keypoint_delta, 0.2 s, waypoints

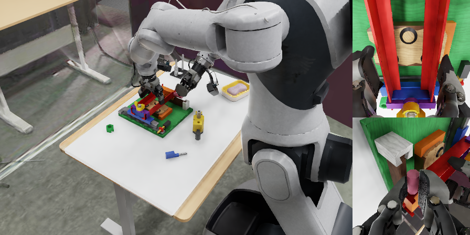R 22 813 1132, -56 68 -46, -40 -72 -57, 14. L -90 807 1093, 10 99 14, 81 0 -59, 76. Camera 883, 0 64 77, 100 0 0

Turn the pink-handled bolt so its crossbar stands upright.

R502504502491485490502505507 L500500500495500504505500497
